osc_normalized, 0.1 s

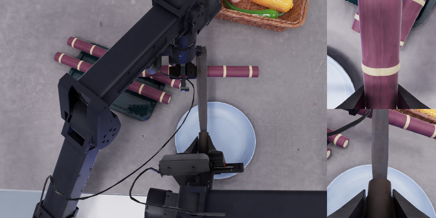R 191 -14 129, 90 -10 -43, 2 -96 27, 26. L 366 34 121, -1 1 -100, 100 4 -1, 28. Camera -13 11 852, 36 9 -93, 5 -100 -7

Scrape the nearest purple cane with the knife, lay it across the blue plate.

[0.005, -0.071, -0.001, 0.003, 0.006, -0.083, 1.00, -0.002, -0.001, 0.000, 0.000, 0.000, 0.000, 1.00]
